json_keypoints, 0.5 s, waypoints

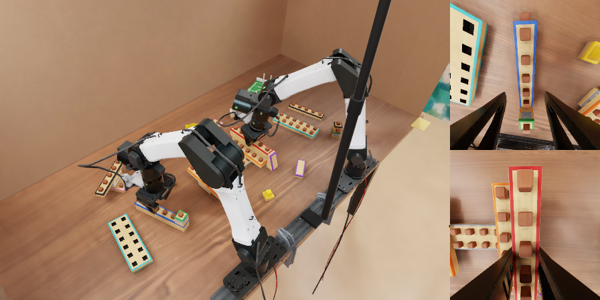R 334 -75 80, 23 0 -97, 1 -100 0, 31. L 337 339 73, 0 1 -100, 34 -94 -1, 58. Camera -251 601 912, 52 -48 -70, -68 -73 0
{"right": {"points": [306.3, -74.7, 196.9, 333.3, -48.9, 80.0, 333.8, -100.3, 80.0]}, "left": {"points": [337.8, 338.5, 193.0, 350.4, 302.3, 72.7, 324.0, 376.0, 73.3]}}

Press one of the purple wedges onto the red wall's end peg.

{"right": {"points": [301.3, -78.3, 185.2, 327.7, -59.2, 68.0, 328.1, -98.2, 68.2]}, "left": {"points": [337.7, 338.5, 192.9, 350.6, 301.8, 72.7, 323.7, 376.4, 73.2]}}
